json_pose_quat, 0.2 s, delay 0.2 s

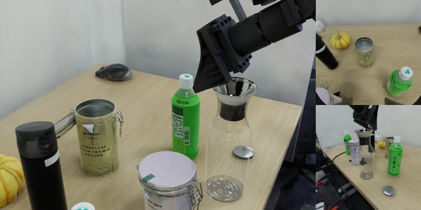R 400 -127 252, 83 1 -55, -1 -100 -5, 58. Camera 201 494 555, 38 -79 -48, -90 -43 0
{"arm": {"position": [0.400, -0.127, 0.252], "rotation": [0.018, -0.881, 0.018, -0.473], "gripper": 0.058}}

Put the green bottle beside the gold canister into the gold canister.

{"arm": {"position": [0.408, -0.196, 0.272], "rotation": [0.046, -0.836, -0.064, -0.544]}}
